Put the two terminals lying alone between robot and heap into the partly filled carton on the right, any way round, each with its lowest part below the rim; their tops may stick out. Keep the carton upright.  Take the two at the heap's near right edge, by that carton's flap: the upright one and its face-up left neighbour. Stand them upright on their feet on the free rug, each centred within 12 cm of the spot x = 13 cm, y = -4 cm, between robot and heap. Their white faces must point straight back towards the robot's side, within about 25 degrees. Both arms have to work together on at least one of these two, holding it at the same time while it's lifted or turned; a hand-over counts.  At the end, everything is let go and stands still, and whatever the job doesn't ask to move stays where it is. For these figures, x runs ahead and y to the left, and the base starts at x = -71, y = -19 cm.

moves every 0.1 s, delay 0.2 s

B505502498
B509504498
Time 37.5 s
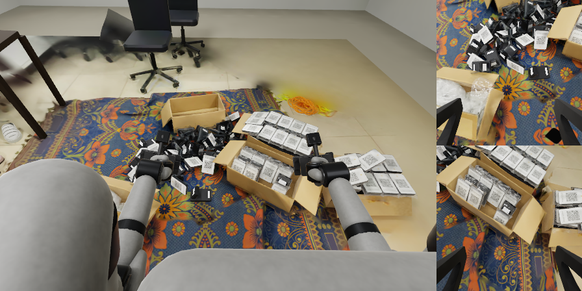C547 R587661385514567573598480500089e574607269 L449662387491567574598519494089e454607270

B514506498
B517507498
B517507498
B518507498
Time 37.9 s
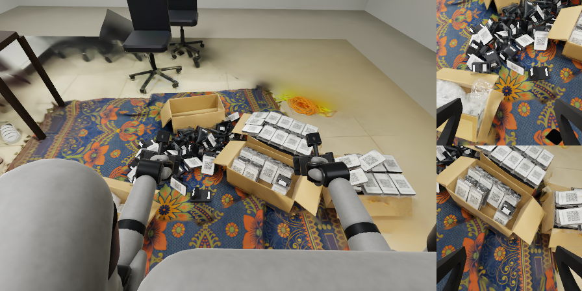C546 R589658381514567573598480500089e575603264 L451658383491567574598519494089e456604266

B517507497
B517508497
B517508498
B517508498
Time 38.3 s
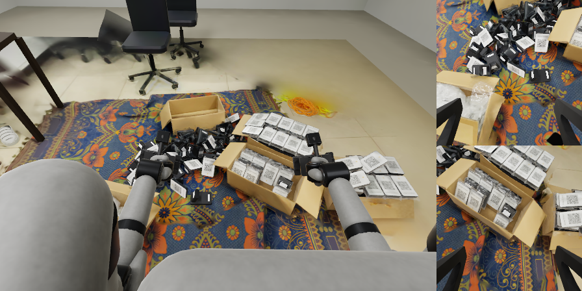C546 R587656379514567573598480500089e574601263 L449656382492567574598519493089e454602265

B518507498
B518507497
B518507497
B518508497
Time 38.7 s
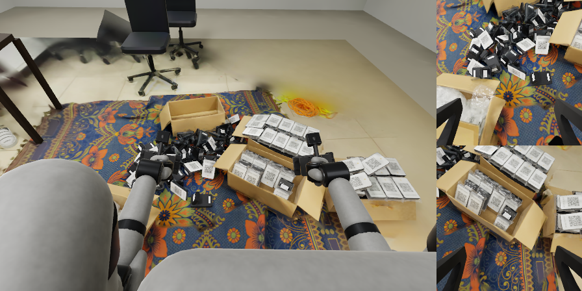C546 R589656386513567573598480501089e577602269 L451657386491567574598519495089e457602269

B517508498
B517508498
B517508498
B517507498
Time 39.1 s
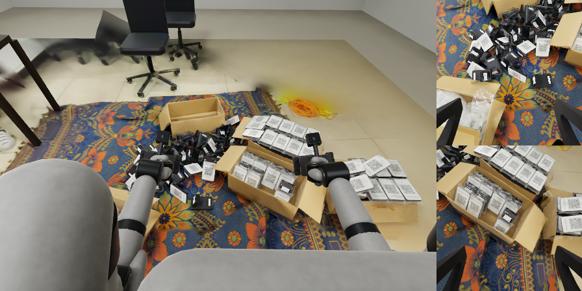C546 R588657382514567573598480500089e574603266 L450657385492567574598519494089e455603268

B518507497
B518507497
B518507497
B517508498
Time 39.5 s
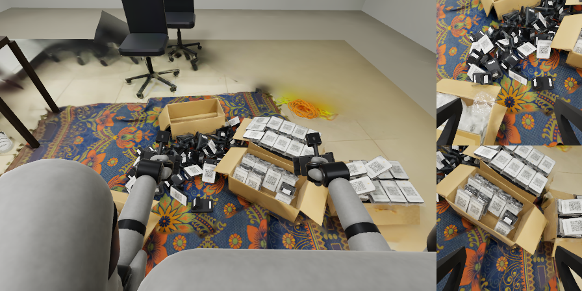C546 R587657382515567573598480499089e573602266 L450657386492567574598519493089e453603268

B517508498
B517508498
B517507498
B518507497
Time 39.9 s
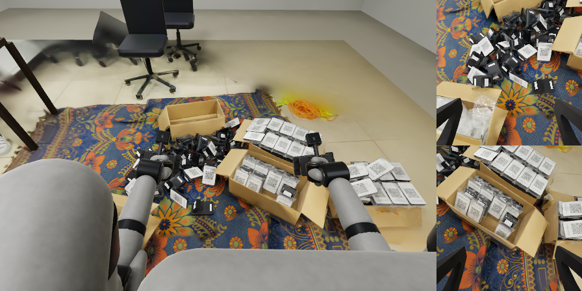C546 R588656382514567573598480500089e575602266 L450657385491567574598519494089e455602267

B518507497
B518508498
B517508498
B517508498
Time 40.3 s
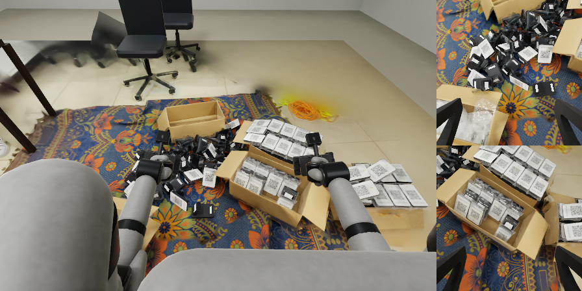C546 R587658381513567573598480500089e575604265 L449659383491567574598519494089e455604266

B517508497
B517507497
B517507498
B518507498
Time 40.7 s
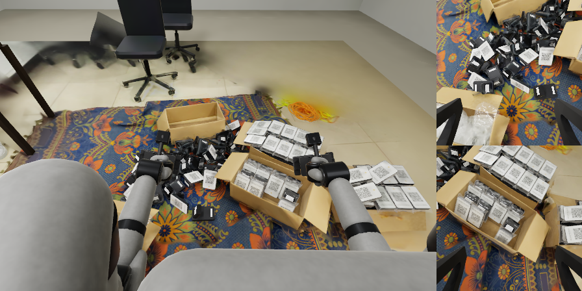C546 R587654381513567573598480501089e575600265 L449655383491567574598519495089e456600265

B518508498
B518508497
B517508497
B517507498
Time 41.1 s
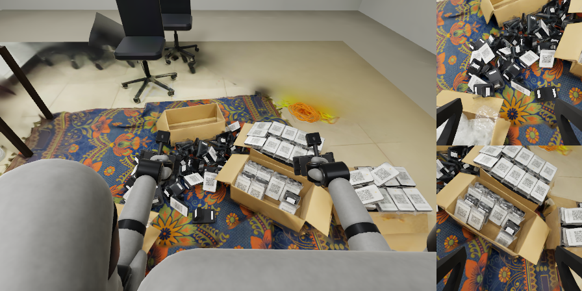C546 R589657385513567573598480501089e577602269 L451657387491567574598519494089e457603270

B517507498
B517507498
B518508497
B518508497
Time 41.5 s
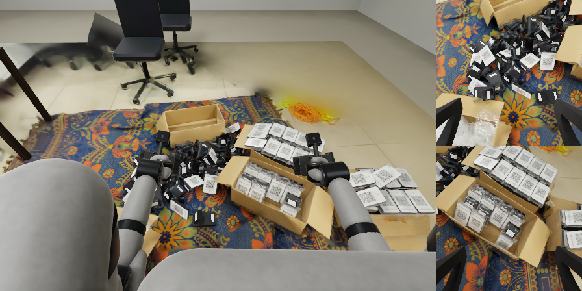C546 R590658383513567573598480501089e578603266 L452658384491567574598519495089e458604267

B518508498
B517508498
B517507498
B517507497
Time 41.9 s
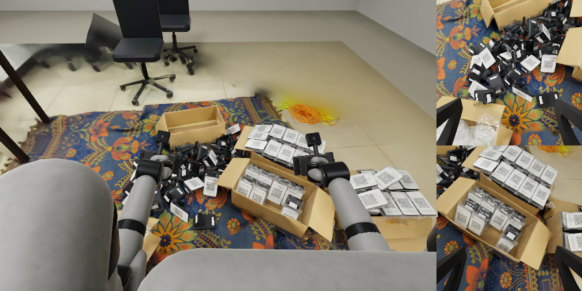C546 R585658385514567573598480500089e573604269 L447659387491567574598519494089e453604270

B517507497
B517507498
B517508498
B517508498
